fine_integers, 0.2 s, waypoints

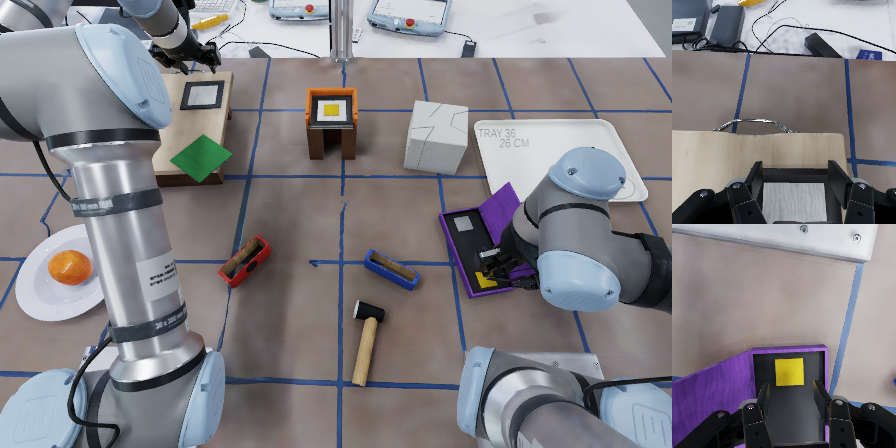R 276 -310 68, 0 0 -100, -19 98 0, 44. L 766 359 157, 47 4 -88, 8 -100 0, 62. Camera 4 -2 725, 49 2 -87, 2 -100 -1
27615,-31042,6823,3047,-31242,29,4390,76623,35926,15655,-30254,-1191,-7531,6232

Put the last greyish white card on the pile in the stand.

27636,-31041,6844,3047,-31244,34,4386,77296,35965,14667,-30273,-1200,-7510,6174
